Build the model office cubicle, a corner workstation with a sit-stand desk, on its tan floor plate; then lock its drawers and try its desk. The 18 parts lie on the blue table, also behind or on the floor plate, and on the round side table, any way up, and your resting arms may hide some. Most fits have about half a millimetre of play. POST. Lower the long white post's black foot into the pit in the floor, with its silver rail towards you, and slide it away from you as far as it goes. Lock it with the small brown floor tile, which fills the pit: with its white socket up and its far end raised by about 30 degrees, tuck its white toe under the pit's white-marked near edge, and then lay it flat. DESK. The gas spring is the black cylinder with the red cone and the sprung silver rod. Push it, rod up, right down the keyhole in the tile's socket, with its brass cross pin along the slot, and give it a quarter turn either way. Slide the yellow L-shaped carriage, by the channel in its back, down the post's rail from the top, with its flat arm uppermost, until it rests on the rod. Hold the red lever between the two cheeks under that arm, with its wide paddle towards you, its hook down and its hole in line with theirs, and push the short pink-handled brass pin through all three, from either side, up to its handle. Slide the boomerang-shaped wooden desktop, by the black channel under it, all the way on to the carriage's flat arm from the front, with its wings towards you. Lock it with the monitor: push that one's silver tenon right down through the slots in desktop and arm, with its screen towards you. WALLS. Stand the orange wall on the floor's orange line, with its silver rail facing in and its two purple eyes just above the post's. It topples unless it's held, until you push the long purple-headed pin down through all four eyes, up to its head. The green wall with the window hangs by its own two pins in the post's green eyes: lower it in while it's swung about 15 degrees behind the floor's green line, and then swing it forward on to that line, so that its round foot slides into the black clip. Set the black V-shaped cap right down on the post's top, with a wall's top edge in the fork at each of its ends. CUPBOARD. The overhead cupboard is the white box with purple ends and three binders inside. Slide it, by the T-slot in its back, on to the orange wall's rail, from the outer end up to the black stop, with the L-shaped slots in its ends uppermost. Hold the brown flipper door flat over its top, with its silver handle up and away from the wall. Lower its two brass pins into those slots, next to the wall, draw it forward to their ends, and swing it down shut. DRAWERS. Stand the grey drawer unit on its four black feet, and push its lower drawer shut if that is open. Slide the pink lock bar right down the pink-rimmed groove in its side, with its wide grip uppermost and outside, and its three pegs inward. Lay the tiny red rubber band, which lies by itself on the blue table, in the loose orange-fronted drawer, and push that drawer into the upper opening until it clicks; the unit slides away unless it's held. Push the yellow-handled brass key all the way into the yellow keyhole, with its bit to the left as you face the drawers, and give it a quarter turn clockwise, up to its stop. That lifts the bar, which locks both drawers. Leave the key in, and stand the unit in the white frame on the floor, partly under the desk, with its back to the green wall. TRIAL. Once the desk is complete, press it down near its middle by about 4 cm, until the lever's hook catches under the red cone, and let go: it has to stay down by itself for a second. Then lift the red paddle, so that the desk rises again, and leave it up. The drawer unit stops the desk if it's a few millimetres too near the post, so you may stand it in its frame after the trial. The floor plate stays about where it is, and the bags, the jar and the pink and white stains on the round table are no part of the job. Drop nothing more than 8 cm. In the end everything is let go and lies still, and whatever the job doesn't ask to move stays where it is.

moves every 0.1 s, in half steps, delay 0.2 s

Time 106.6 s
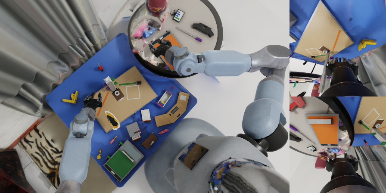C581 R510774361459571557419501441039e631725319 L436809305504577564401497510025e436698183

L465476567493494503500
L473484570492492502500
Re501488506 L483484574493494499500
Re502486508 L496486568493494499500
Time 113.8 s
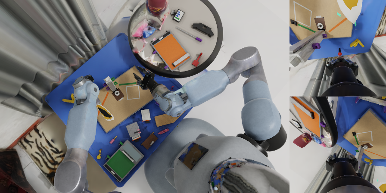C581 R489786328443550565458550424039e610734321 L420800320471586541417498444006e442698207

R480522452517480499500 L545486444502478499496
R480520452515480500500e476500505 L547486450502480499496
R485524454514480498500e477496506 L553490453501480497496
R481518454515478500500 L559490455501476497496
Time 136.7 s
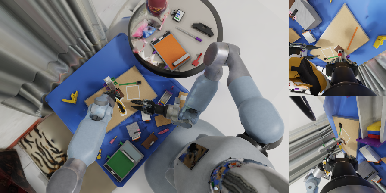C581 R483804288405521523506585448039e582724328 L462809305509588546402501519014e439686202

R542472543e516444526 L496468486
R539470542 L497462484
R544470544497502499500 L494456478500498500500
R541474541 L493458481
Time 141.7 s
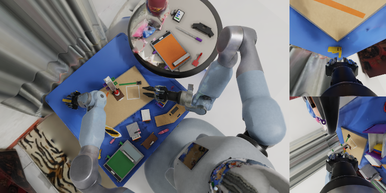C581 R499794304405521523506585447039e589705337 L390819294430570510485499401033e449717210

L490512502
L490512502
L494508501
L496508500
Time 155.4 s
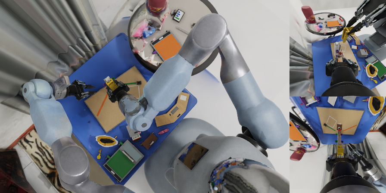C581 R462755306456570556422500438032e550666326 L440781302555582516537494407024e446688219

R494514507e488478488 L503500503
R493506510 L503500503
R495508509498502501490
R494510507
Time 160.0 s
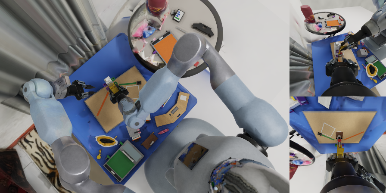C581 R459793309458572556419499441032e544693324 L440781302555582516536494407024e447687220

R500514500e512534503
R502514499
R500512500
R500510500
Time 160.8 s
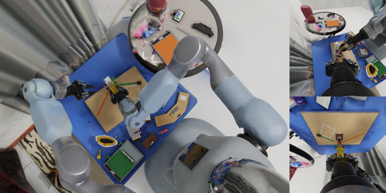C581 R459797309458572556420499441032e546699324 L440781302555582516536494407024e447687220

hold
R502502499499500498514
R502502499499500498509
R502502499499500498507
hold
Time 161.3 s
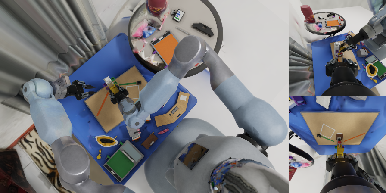C581 R459797309458572556419499441036e546700324 L440781302555582516536494407024e447687220

hold
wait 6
R505488491 L493500470
R512478483 L485500443
R512474479 L481498430
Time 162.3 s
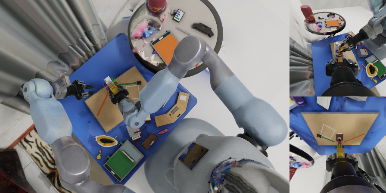C581 R460797309459572556419500441040e546700324 L440781301555582516536494407024e446687219

R514472478 L486498432
R516468477e506498504 L488500431
R515468475e506500504 L486500432
R527474487492506502500 L486500432
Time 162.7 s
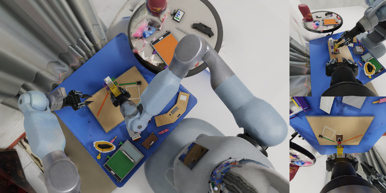C581 R462792305459572556419500441040e547697324 L436781289555582516536494407024e441682208

R542474501487512501500 L485498430
R544472509487514501500 L484498432
R550476512483514501485 L493498461
R559482523480516500485 L501500488
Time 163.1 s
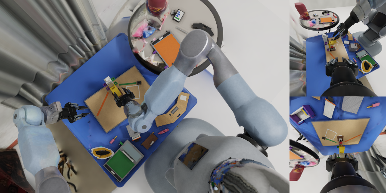C581 R469787304462575554416496446040e552696328 L433781275555582516536494407024e437678197

R560482530482516499489 L504500500
R558484526483516501500e568478528
R561486527483514501500e574476528 Le502486510
R563486533485514500500 Le502484510
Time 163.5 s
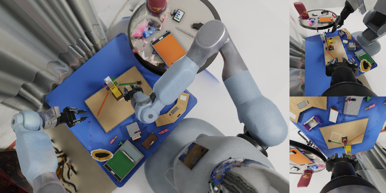C581 R481784308468582547410490457026e565694334 L432781271555582516537494407024e437677194

R538490520491508500500
R537492518491508500500
R553494524487512500500
R566492538487514500500
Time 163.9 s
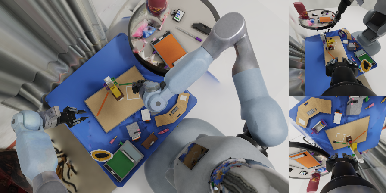C581 R491782313472587542407487466025e579691338 L432781271555582516536494407024e437676195

R538494520492508502500
R540496519492508502500
R553496524487510500500e574482499 Le503490507
R567496535487514500500e591480496 Le503488507
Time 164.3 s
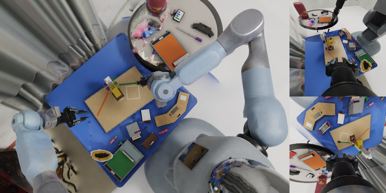C581 R501781319475590537405485474025e593690339 L432781271555582516536494407024e437675195

R539494522494508501500
R540496521491508500500
R552496527487510501500
R565494541489514501500
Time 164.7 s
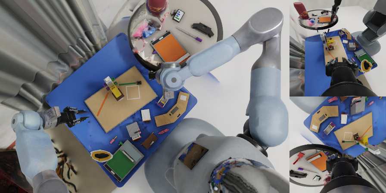C581 R511781324478592532403483482025e605687339 L432781271555582516536494407024e437674196

R540496519493508499500
R536496521491508500500
R551496529489510501500
R567496544489514501500
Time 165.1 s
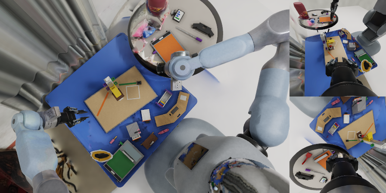C581 R521780329481595525402483490025e620686335 L432781271555582516536494407024e437674196

R539498524491508500500 Le503490507
R538498526491510500500 Le503490507
R551498529489512501500
R566498542488516499500
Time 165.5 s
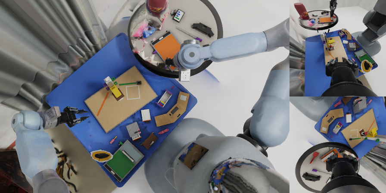C581 R531780334482597519402483498025e631685331 L433781272555582516536494407024e437674197

R538498526493510499500
R539498528492510502500
R555498528487512501500
R568498543487518500500
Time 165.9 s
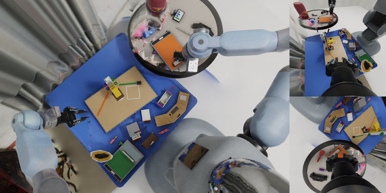C581 R541780339484598512402483507025e641683326 L432781271555582516536494407024e438673197

R538498526491510500500
R541500527490512498500
R555500528484514499500
R570500543484520499500
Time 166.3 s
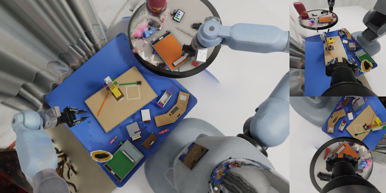C581 R551780344485599504403484516025e648682321 L432781271555582516536494407024e438673197

R566500538484520499500
R558500531484518499500
R550498528485516500500
R533498520491512500500
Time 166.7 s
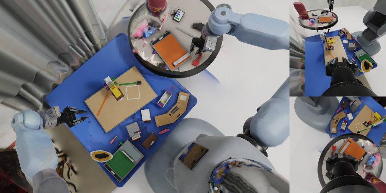C581 R563780350485599493405488529025e653682317 L432781271555582516536494407024e438673197

R527500516490512498500 Le503492507
R524500509487512500500 Le503490507
R526500512488512499500
R524502509493510499500
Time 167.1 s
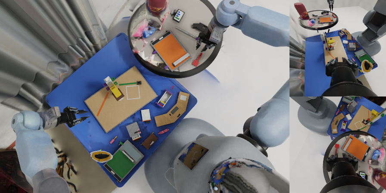C581 R570780353484598485408491538025e654682316 L432781272555582516536494407024e438673198

R518502505493508499500
R514502502493506499500
R515502500490510498500
R515502493486514498500
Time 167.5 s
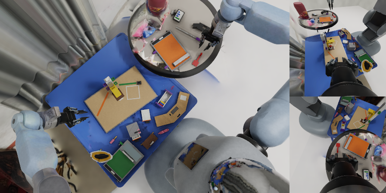C581 R573779354483597481410493544025e654682316 L432781271555582516536494407024e438672198

R515504495484516499500
R512504497488512499500
R509504500495506498500
R504502500
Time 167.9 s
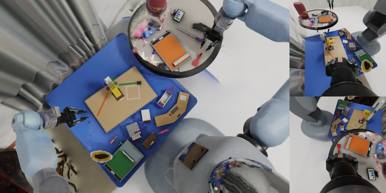C581 R575779353482595473414498552025e654682316 L432781271555582516536494407024e438672198

hold
R504502498
R503502497
hold
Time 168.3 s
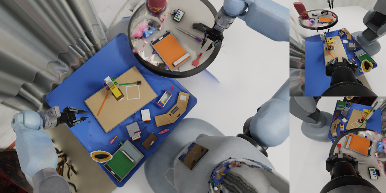C581 R576779353481594472416499554025e653682316 L432781271555582516536494407024e438672198

R498518490
R497530484
R499532483
R499526489
R498522492
R498518492
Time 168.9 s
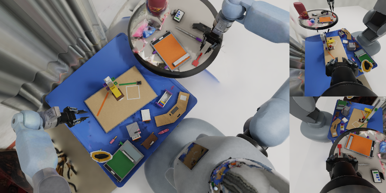C581 R575783351481594472416500554025e653682317 L432781271555582516536494407024e438672198

R499516494
R500514496
R501510497
R501510497
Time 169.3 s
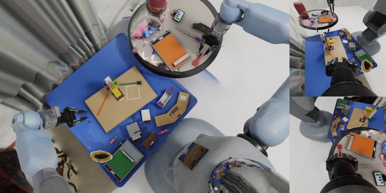C581 R574787350481594471416500554025e652682317 L432781271555582516536494407024e438672198

R501512497
R500514496
R501508497502500499475
R502504499502500499475
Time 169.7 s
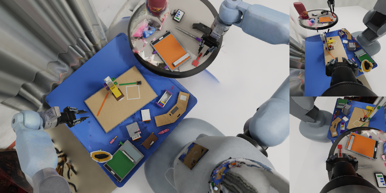C581 R574789349481594471416500554025e652682318 L432781271555582516536494407024e438672198

R502502499500500500485
R503502501500500500493
R503502501500500500493
R504502500500500500493
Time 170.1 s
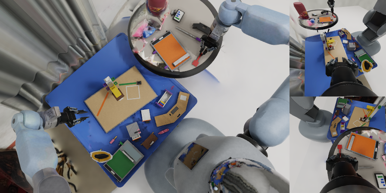C581 R574790349481594472416499554007e652682318 L432781271555582516536494407024e438672198

hold
hold
hold
hold
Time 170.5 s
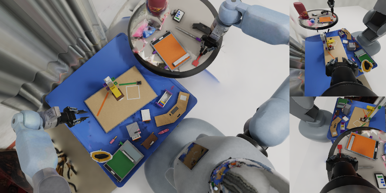C581 R574790349481594472416499554007e652682318 L432781271555582516536494407024e438672198

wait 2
R500480500
R500460500
R483446492495506503493
R473446484486510504493
R461456472479516503493 L511498499513498509500
R450464463475520503493 L522494499527494516500
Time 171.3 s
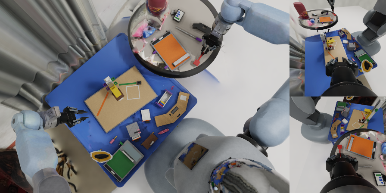C581 R574783347481593468417502556008e653682317 L432781271555582516536494407024e438671197

R445470457475518503493 L534488489528496513500
R446474459475518503493 L541490488526496512500
R459482468483514501493 L532494492517498508500e497488431
R461488467483512501493 L529494491517498508500e500498432
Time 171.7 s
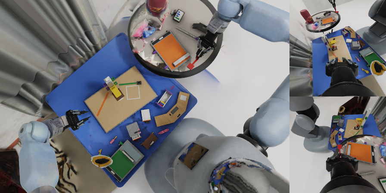C581 R566776340475587457425510565008e651682319 L434781272546584530539512409024e437664186

R450484457479514503493 L527492501523494512500
R451488461483512501493 L531492495519496509500
R453488460483512501493 L530494493517498508500
R445488453479514503493 L524494495520496511500
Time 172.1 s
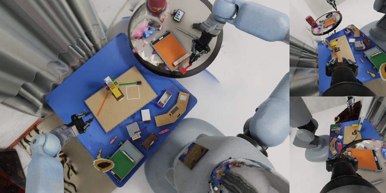C581 R556773332468579448432519571008e648683321 L438779272537582545540529413024e437662172

R446490454481512502493 L526494495520496511500
R448492454480512500493 L530496493518496510500
R444490451480512500493 L529494496520496511500e509524439
R444492451481512502493e488518508 L528494494520496511500e511528438
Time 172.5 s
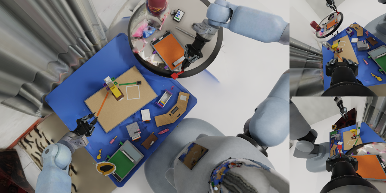C581 R546771324461571441439528574008e645683323 L442778271529577557539544419024e438662161

R443490452481512502493e488522508 L529494496519496509500
R443492452479514503493 L530494497520496511500
R442492450481512502493 L528498494520496511500
R444494451480512500493 L531500490519496509500
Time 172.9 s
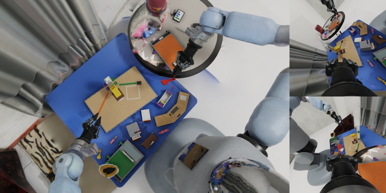C581 R534769315454562436447538576008e643686325 L447776271521570568537559428024e440666150

R441492448479512503493 L527498492519496509500
R444494451481514502493 L527498492519496509500
R446494450480514500493 L528498494520494511500e510532469
R444494449478512501493 L530500493520494511500e508534474
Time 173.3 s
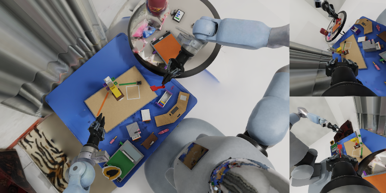C581 R522768306446552434454548575008e639689327 L451775271513560579533573440024e442671142

R446496450479512503493 L528498494519496509500
R447496452479512503493e484534503 L525498493518496511500
R445494453477514502493e483540501 L525498493521494512500
R450492457481512502493 L529502491518496510500
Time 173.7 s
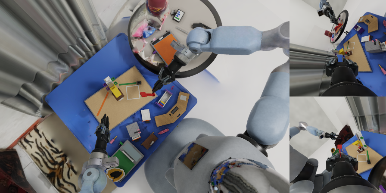C581 R509767296437540433463560571008e634694329 L456773271504546589527585455024e443677138

R452494458479514503493 L529504491518496510500
R442492456476516505493 L531498495524496513500
R458496462481510502493 L527504492517498508500
R460494466481512502493 L525506493518496510500e494544516
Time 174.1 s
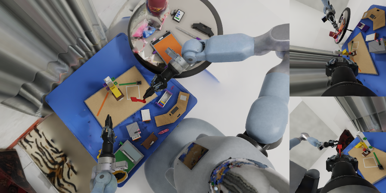C581 R498766288429529436470570565008e631700329 L460771270497530595519594471024e443682140

R449494466475520503493 L522496496525492517500e493558528
R451494456469520503493 L536502492527494516500
R458494462470518503493e488552488 L533504491527494516500
R476496480483512501493e497536488 L519508493516496510500
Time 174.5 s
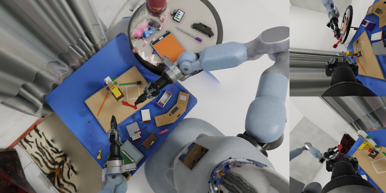C581 R490766283422519440476578557008e627706330 L464769269491515598512598486024e441689144

R481490487482512504493 L520508495516496510500
R474488492476518505493 L522494496527494516500
R483496486483512501493 L520506495515498509500e514556502
R492494493486510502493 L513510494512496508500e518550487
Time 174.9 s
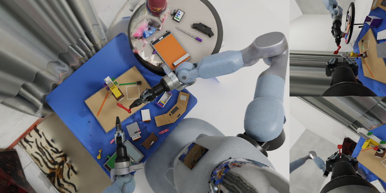C581 R483765278414507449481588544008e626714328 L470767268487494599500600506024e441702151

R495490503482514504493 L508498494518494511500
R497494497481512502493 L518504496516496510500
R496492495487506501493 L510504498510498507500e519538485
R497490497 L508502498510498507500e524536476
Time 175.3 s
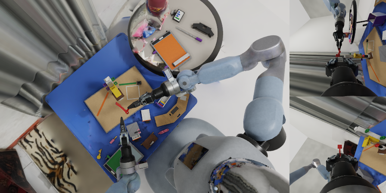C581 R482765278410501457484592535008e626717326 L474767268486481597493598519024e444713153

R496492500 L502502495510494507500
R497492499 L506502495512494508500
R497492499 L510500498512496508500
R497494499 L508502498510498508500e528538480
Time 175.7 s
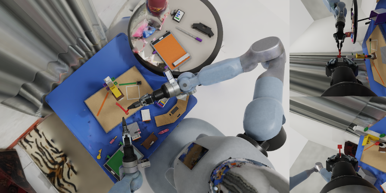C581 R481765277409499459485594532008e626718325 L476766267485472595488596526024e447720151

R496494500 L504502498504498505500e523526474
R496494500 L493508494
R497494499 L495504498
R498494501 L497502499
